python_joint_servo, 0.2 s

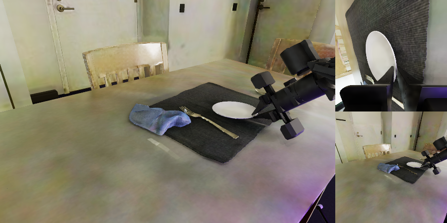R joints -8 112 51 12 -4 86, 448 -52 31, 67 -2 -74, -74 3 -67, 3. Camera 194 512 331, 66 -58 -47, -64 -77 3
arm.servo_j([-0.148, 1.954, 0.898, 0.213, -0.077, 1.492])
arm.gripper.move(0.003)

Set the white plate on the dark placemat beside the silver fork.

arm.servo_j([-0.143, 1.961, 0.891, 0.229, -0.068, 1.502])
arm.gripper.move(0.000)
